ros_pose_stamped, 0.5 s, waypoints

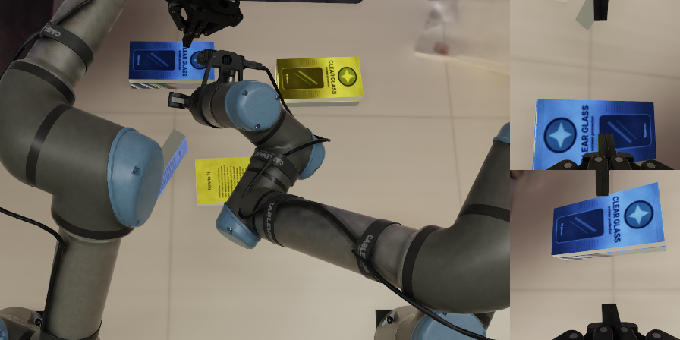R 456 59 129, 38 36 -85, 2 -92 -38, 0. L 591 64 132, -31 36 -88, -2 92 38, 0. Camera 1 -1 1236, 28 -6 -96, -1 -100 6
right_pose: {position: {x: 0.4563, y: 0.0586, z: 0.1291}, orientation: {x: -0.962, y: 0.030, z: -0.190, w: 0.193}}
right_gripper: {position: 0.0003}
left_pose: {position: {x: 0.5913, y: 0.0640, z: 0.1317}, orientation: {x: 0.042, y: -0.969, z: -0.191, w: 0.150}}
left_gripper: {position: 0.0004}

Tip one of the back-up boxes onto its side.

right_pose: {position: {x: 0.3465, y: 0.0081, z: 0.0588}, orientation: {x: -0.940, y: 0.031, z: -0.139, w: 0.311}}
left_pose: {position: {x: 0.5913, y: 0.0640, z: 0.1316}, orientation: {x: 0.041, y: -0.969, z: -0.191, w: 0.150}}
left_gripper: {position: 0.0000}
